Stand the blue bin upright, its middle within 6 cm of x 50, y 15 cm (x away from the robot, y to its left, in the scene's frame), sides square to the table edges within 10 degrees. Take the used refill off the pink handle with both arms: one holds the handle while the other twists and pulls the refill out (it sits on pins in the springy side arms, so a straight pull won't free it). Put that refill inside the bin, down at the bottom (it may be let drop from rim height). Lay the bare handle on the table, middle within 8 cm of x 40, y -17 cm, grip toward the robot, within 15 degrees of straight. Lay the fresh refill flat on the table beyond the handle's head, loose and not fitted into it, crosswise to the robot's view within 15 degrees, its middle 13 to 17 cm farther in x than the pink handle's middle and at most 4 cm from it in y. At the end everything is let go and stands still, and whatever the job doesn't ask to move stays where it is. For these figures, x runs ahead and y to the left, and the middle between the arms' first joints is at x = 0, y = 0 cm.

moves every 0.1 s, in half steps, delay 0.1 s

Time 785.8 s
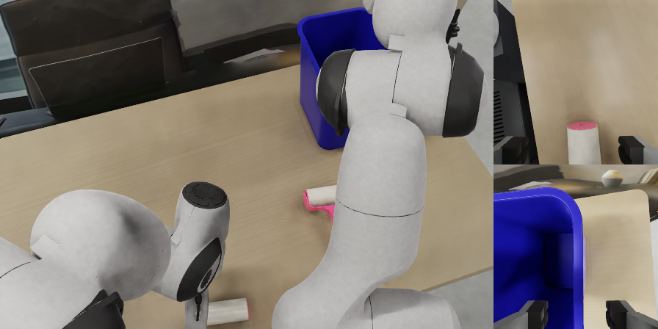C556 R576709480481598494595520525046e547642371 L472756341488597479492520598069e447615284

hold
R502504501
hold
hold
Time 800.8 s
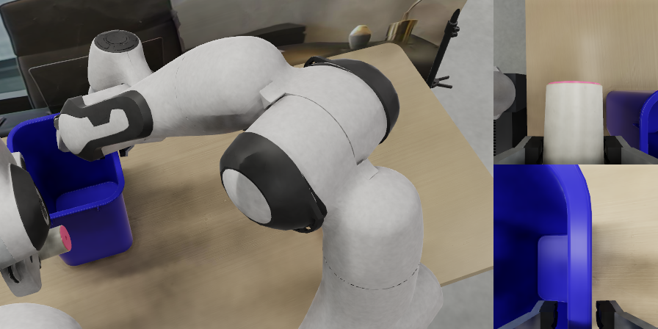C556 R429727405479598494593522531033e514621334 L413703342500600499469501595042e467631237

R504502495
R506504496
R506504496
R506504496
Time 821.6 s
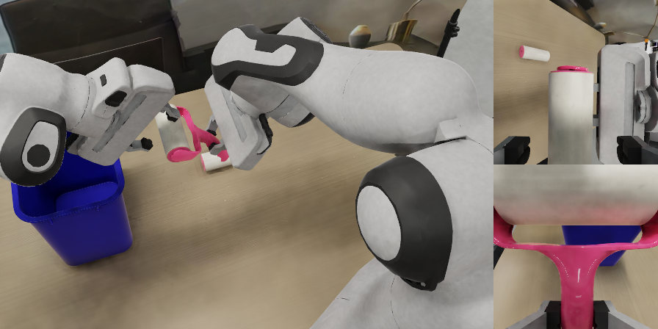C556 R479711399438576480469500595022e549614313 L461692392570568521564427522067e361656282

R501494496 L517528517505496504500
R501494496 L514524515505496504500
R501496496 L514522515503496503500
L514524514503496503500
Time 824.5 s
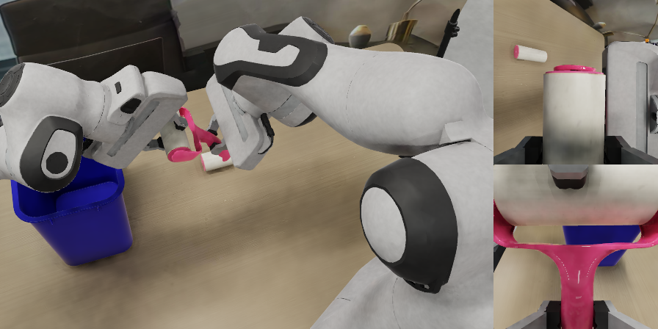C556 R479710399438576480469500595022e550614312 L465696394570568522564426521042e362655287

R496498499 L500508506
R494498498 L500506506
R494498498 L500506506
R494498498 L500506506
R498498489 L497508516497500501490
R501498479 L493508525497504501490
R501496479 L493508525
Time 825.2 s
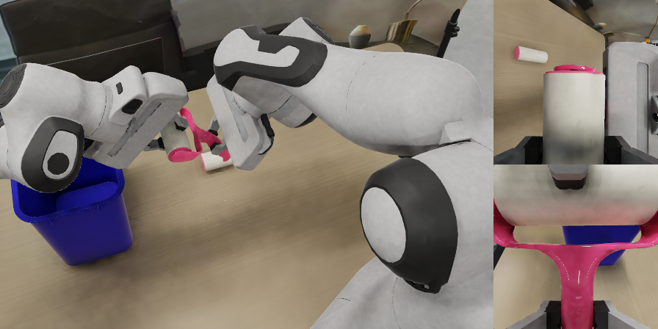C556 R479710399438576480469500595022e550614312 L465697394570568523565427521042e362655287

R501494473 L489506530497506501490
R501490466 L487502536498508499490
R503490461497494503490 L486502540496508499490
R503488456497494503490 L483502543496508499490
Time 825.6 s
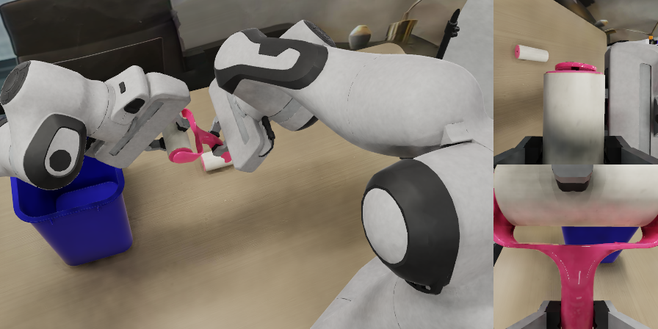C556 R480711399439577482471500596022e550614312 L466698395569569520566428520042e363655289

R504490453499494504490 L480500544497508497490
R507494458499492502490 L478496539497506497490
R506496460499490502490 L474496537498506495490
R504496459499488502490 L472496537498506495490
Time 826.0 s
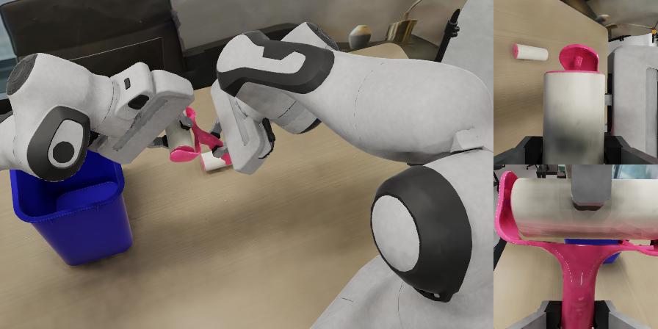C556 R480710398438576482474501596023e552614310 L467699396569570517568429518042e363656292

R501496460499488502490 L470496536496508494490
R501496460501486503490 L468494535496510494490
R501496460501486503490 L468494535496508494490
R501496462501486503490 L470494536498506493490
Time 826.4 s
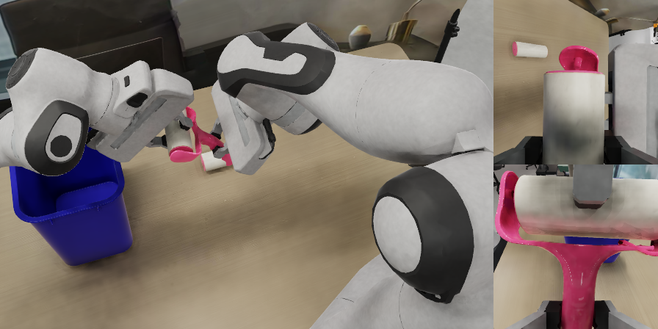C556 R481710397438576482474501597023e552615310 L467699396570570513568429517042e363657293

R501496462501486503490 L472494537498502493490
R501496462501486503490 L472496537498500493490
R501496462501486503490 L473496535498500493490
R501496462501488504490 L475496536
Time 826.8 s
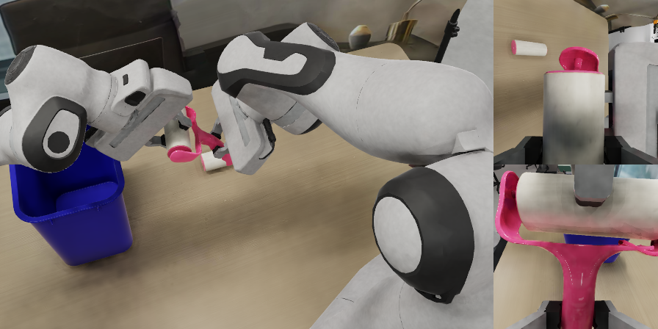C556 R481710397438576482474501597023e552615310 L466699396570570511568429516042e362658294

R501496462501488504490 L475496536
R501496462501488504490 L475494536
R500496464501488504490 L465490532499512496490
R499496466501486504490 L458488528497522497490
R498494470501486504490 L450480521497532497490
R496494475501488504490 L446472515499536496490
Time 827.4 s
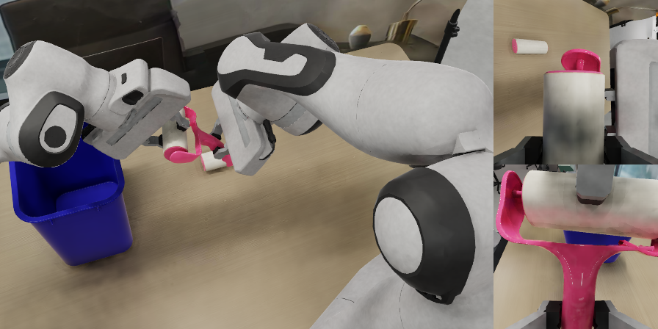C556 R481710397438576482474501596023e552615309 L465699396570571506570430512042e362659295

R495496483501488503490 L446462504499536496490
R495500490499488502490 L445452493500534494490
R494502498499490502490 L444442484498526493490
R495504507499490502490 L445432476499520491490
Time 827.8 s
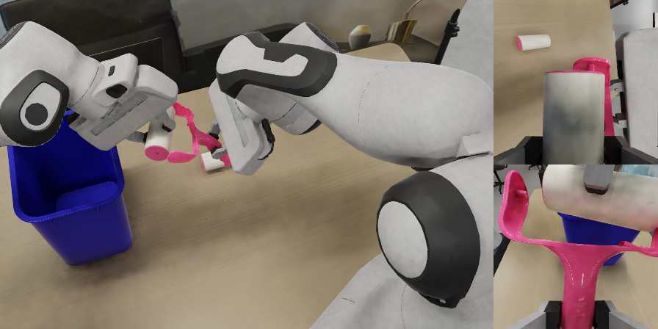C556 R480709396438576482472500596023e553615309 L458697395567574494574433502042e361661295

R495506513499492502490 L444428472501514490490
R494508517500492500490 L446426466501510490490e485506452
R496516518499498497490 L442450473503510499490e494494457
R498524516498502495490 L438476482503508510490
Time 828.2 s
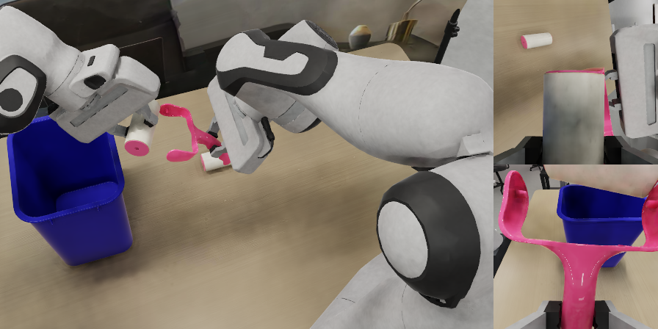C556 R479708396437576481471500596023e553615309 L451691393567574492574433499042e360661292

R504538518493514489490 L429502492505510523490
R508548520491526482490 L418520498504510536490
R512560519489538477490 L410528502505510544490
R513566517489544473490 L404532506505508551490
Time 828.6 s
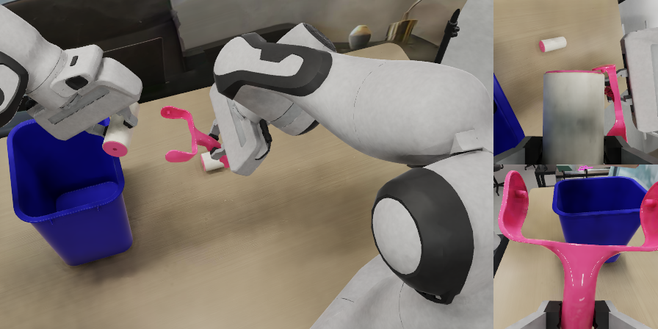C556 R480711397439577483478504597023e551614310 L442692393558581493581441497042e361658288

R518570515489548473490 L402534508505508553490
R522572516487548470490 L402536508505508553490
R526572516487548470490 L401536505505508553490
R527572518487548470490 L401536505505508553490e548428483
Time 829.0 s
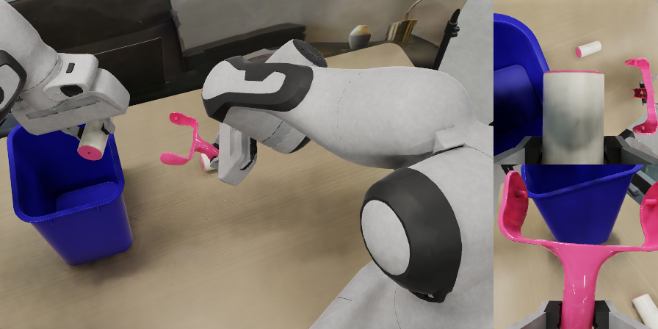C556 R480719397445583491501512599023e549614311 L429698395536593497593464494042e364651286

R527572518487548470490 L403542504503508550490e548432485
R527572518488548468490 L408548501502508549490
R528572516488548468490 L423562500500506540490
R526572516488548468490 L441574498501506532490
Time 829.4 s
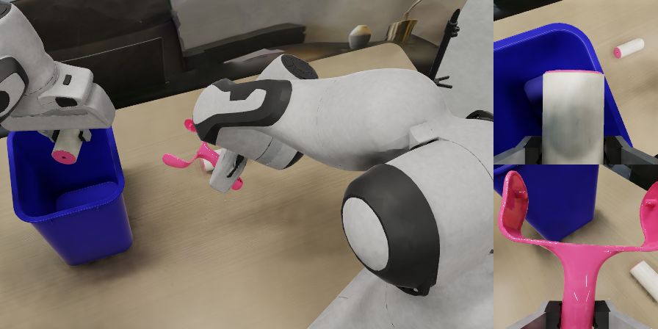C556 R483727397455589497526517595023e544614313 L416705398512599500599488492042e369644285

R526572516486548467490 L462586493499506521490
R526574516485548469490 L478592490498506512490
R526574518485548469490 L491580490498504506490
R527576518487548470490 L501566492e505498515
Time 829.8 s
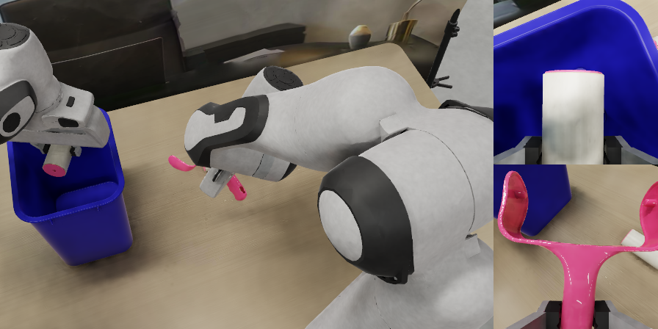C556 R485735398466594500550518584023e539614316 L409717398500600501600500491042e372641286

R527576518487548470490 L505540493e505496510
R526576516487548470490 L506520494
R524576515487548470490 L506506494497502501520
R524576517487548470490 L506502494497502501520
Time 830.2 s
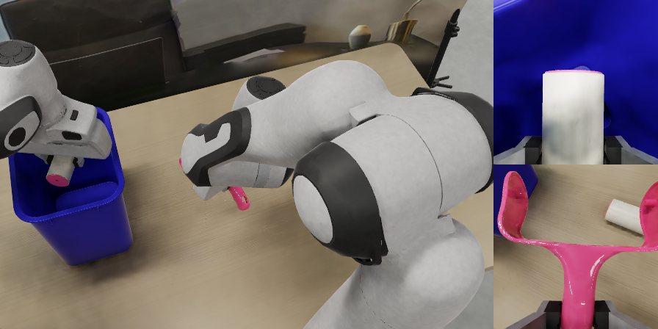C556 R488743398479598500571515569023e533614321 L408724398500600501600500491042e372641287

R523576519487548470490 L506502494497502501520
R522576521487548470490 L505502493498502499506
R519584524487546472490 L505474493
R519592524487544472490 L505446493
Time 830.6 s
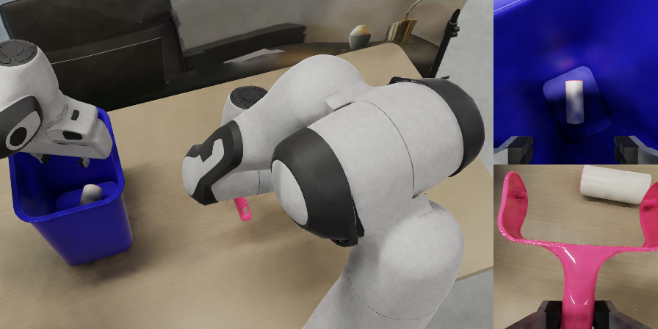C556 R490750397492600498587508549023e528616327 L408723398499600501600501491061e373641287

R517592525488532479490 L505418493
R513588524491522484490 L501408490494500498500
R508578524494512487490 L501414485492502497500
R507568522497508490490 L499428485492502497500e519476481
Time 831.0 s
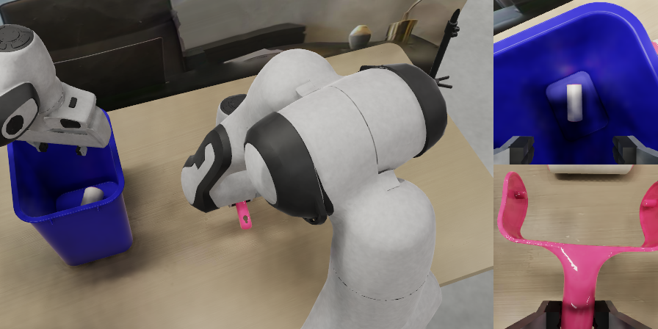C556 R492760397500600493594503534023e522619335 L409714399498600504600502491060e373639286

R503554520498506495490 L500450483491504497500e516480484
R500550517 L498460482491504497500
R499548515 L498464482491504497500
R501548515 L498464482491504497500
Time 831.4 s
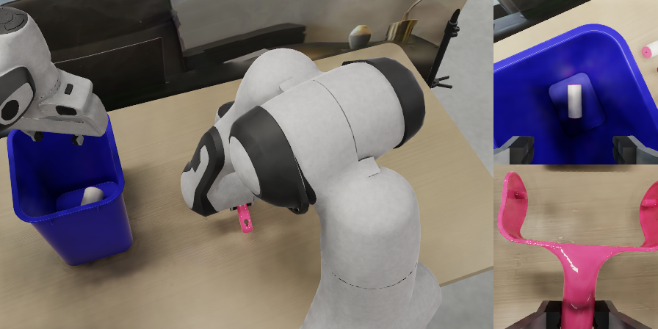C556 R493765398502600493595500532023e518622339 L409707399498600504600502491060e375637284

R504548514 L497464484492504497500
R505546517 L497466484493504495500
R505542517 L498472482493502495500
R505542517 L496478482491502495500
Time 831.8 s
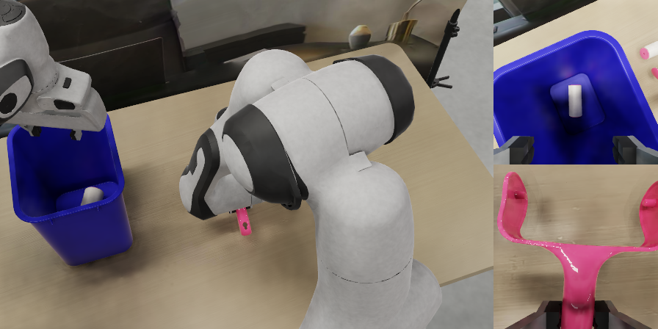C556 R492767398502600493595500531023e516623341 L409704400498600504600503491060e376637284

R505544515 L496484482491504497500
R505542515 L498486482491504497500
R506538513 L498486482491504495500
R505534515 L500486483491504495500
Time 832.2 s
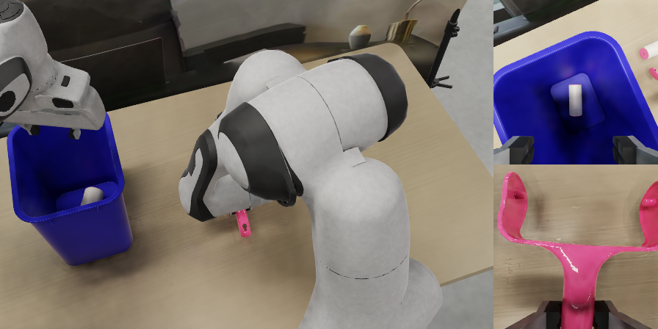C556 R492770398502600493595500530023e515624343 L409703399498600503600503491060e376636283

R505530515 L499486485491504495500
R505526515 L499486485493504495500
R506526513 L499486485493504495500
R506526513 L500488483492504497500
R506526513 L500488483492504497500
R506526513 L498488482492504497500
R506526513 L498488482493504495500
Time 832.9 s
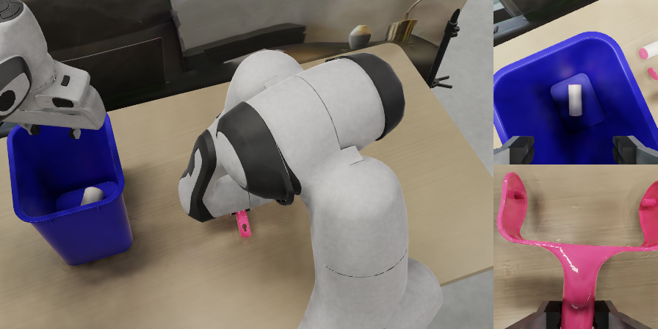C556 R492770399502600493595500530023e514625344 L409703399498600503600502491060e376636283

R507524511 L498488482493504495500
R506520508 L498488482493504495500
R502512505 L498488482493504495500
R499506502 L500488483493504495500
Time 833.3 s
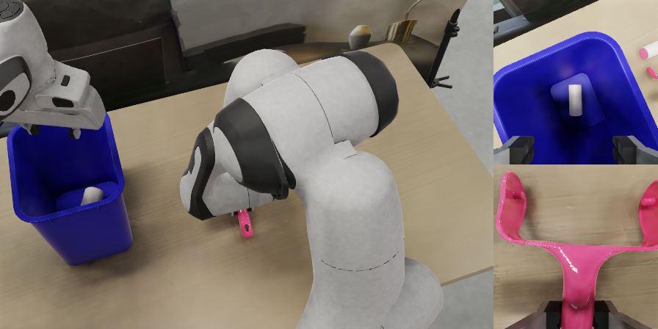C556 R493773400502600492595500531023e513627346 L409703399498600503600502491060e376636283

L498490487493502495500
L499492491
L500496494
L499496496
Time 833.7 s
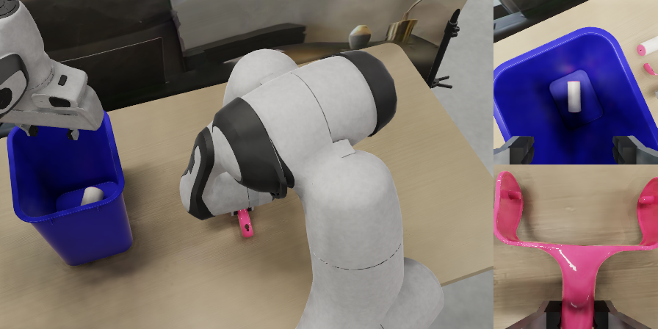C556 R493773400502600492595500531023e513627347 L409702398499600501600501490060e376636283

L499496496
L499496496
L499496496
L499496496
L499496497
hold
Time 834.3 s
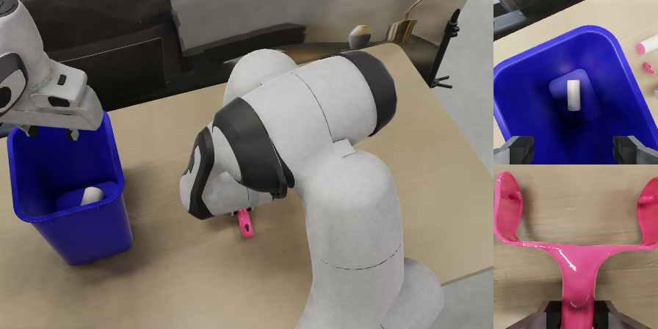C556 R493773400502600492595500531023e513627347 L409702397500600500600500490060e376636283

hold
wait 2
R499500497500500500520
R498500499500500500520
R500500500500500500520
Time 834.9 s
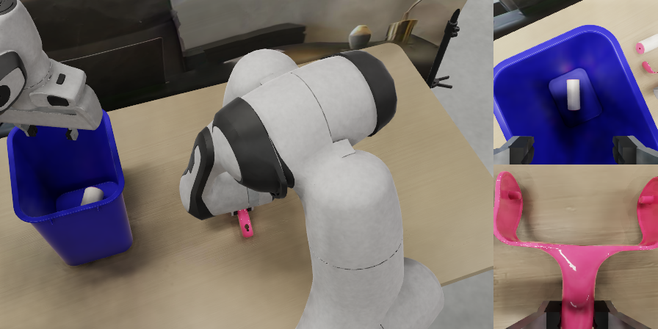C556 R493773400502600492595500531031e513627347 L409701397500600500599500490060e376636283

R500500500
R501496504
R500494506
R500492506
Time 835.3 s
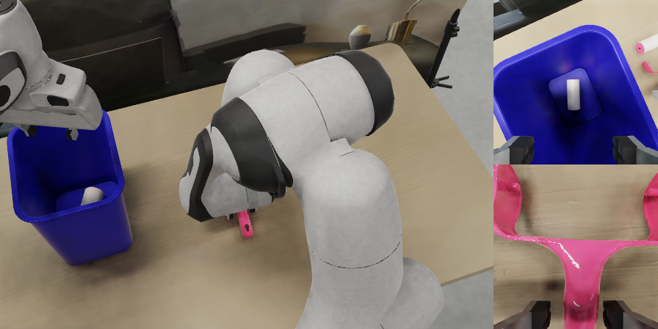C556 R493774399503600491595500531041e513627347 L409701397500600500599500490060e376636283

R500492506
R500492506
R500492506
R500464506
R500438506
R503396503
R505362498
R505342491
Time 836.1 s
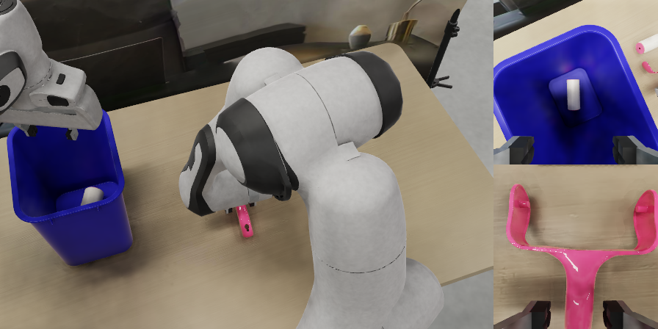C556 R492769402502600492595501532041e516625344 L409701397500600500599500490060e376636283

R503334484
R506358477
R508386471
R511428470
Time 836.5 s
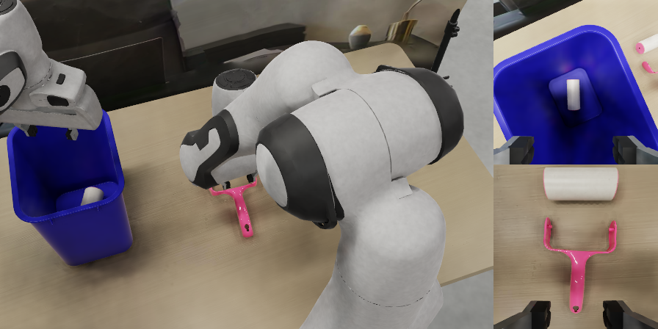C556 R491748404501600493594502533041e526617331 L409701397500600500599500490060e376636283

R513462471498504495500
R513484475498504493500
R512494477498504493500
R511494481500504494500
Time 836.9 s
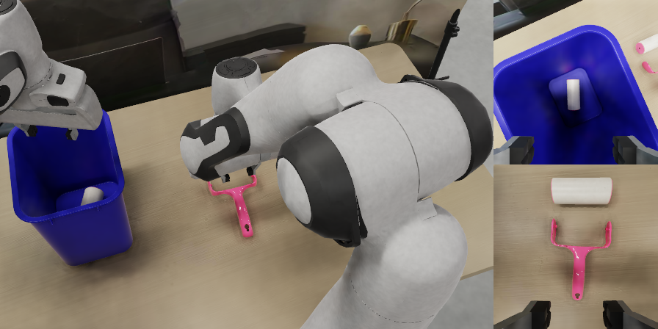C556 R491742403500600493594502533041e530615326 L409701397500600500599500490060e376636283

R511492481499504496500
R510492482499504496500
R510492482499504496500
R510492482499504496500
R510492482499504496500
R510492482499504496500
R508492484
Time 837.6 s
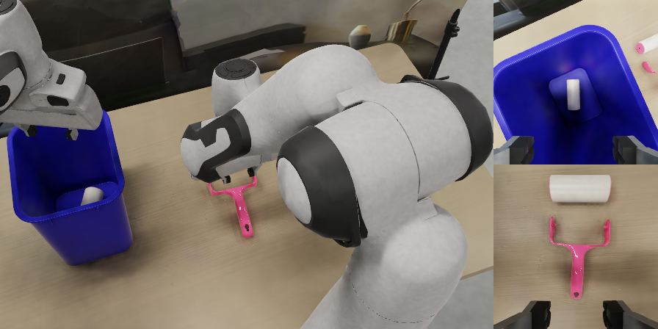C556 R492743402502600492595501532041e531615325 L409701397500600500599500490060e376636283

R505490487
R501492492
R501494496
R501496498
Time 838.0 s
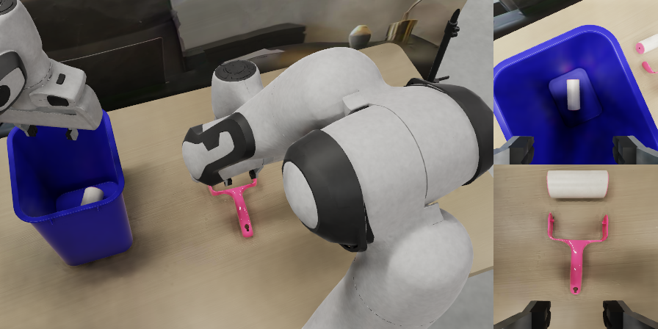C556 R493742400502600492595500531041e532615324 L409701397500600500599500490060e376636283

hold
hold
hold
hold
